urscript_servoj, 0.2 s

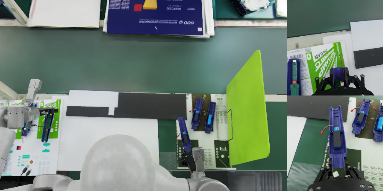R joints -80 37 1 -131 22 -5 -16, 179 -249 58, 78 13 -61, 17 -99 1, 23. L joints 12 67 3 -101 -78 55 5, 380 399 65, 38 -17 -91, -10 -98 14, 24. Camera 24 -31 1277, 33 -1 -94, -1 -100 1
servoj([-1.3963, 0.6533, 0.0116, -2.2924, 0.3850, -0.0791, -0.2818]) # right
rq_move(170) # right
servoj([0.2160, 1.1756, 0.0566, -1.7592, -1.3641, 0.9589, 0.0917]) # left
rq_move(169) # left

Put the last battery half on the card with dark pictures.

servoj([-1.4062, 0.6399, 0.0180, -2.2257, 0.4226, -0.1128, -0.2585]) # right
rq_move(255) # right
servoj([0.1462, 1.2086, 0.1749, -1.6558, -1.2305, 0.9145, -0.0707]) # left
rq_move(255) # left
